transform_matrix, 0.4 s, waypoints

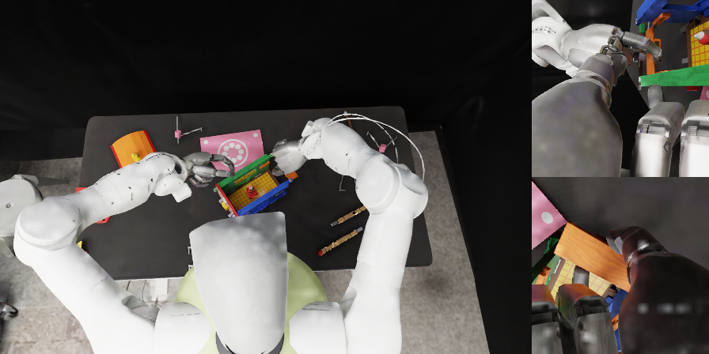R 494 -111 101, 34 12 -93, 32 -95 -1, 32, tips -42 -72 200, -39 -112 199, -20 -74 103, 1 -77 96, 20 -84 87. L 440 59 186, -28 -90 -32, 64 7 -76, 34, tips -47 71 200, -44 114 200, -20 74 102, 0 76 96, 18 82 86. Camera 58 -20 1217, 33 -2 -94, -3 -100 1
right matrix: 0.883 0.320 0.343 0.494 0.296 -0.947 0.122 -0.111 0.365 -0.007 -0.931 0.101; gripper: 0.032; thumb: -0.042 -0.072 0.200; index: -0.039 -0.112 0.199; middle: -0.020 -0.074 0.103; ring: 0.001 -0.077 0.096; little: 0.020 -0.084 0.087
left matrix: -0.710 0.645 -0.283 0.440 0.423 0.069 -0.904 0.059 -0.563 -0.761 -0.321 0.186; gripper: 0.034; thumb: -0.047 0.071 0.200; index: -0.044 0.114 0.200; middle: -0.020 0.074 0.102; ring: 0.000 0.076 0.096; little: 0.018 0.082 0.086

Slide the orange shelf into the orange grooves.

right matrix: 0.884 0.315 0.344 0.490 0.289 -0.949 0.126 -0.105 0.366 -0.012 -0.930 0.103; gripper: 0.000
left matrix: -0.711 0.644 -0.283 0.440 0.422 0.069 -0.904 0.059 -0.562 -0.762 -0.321 0.185; gripper: 0.036; index: -0.044 0.113 0.200
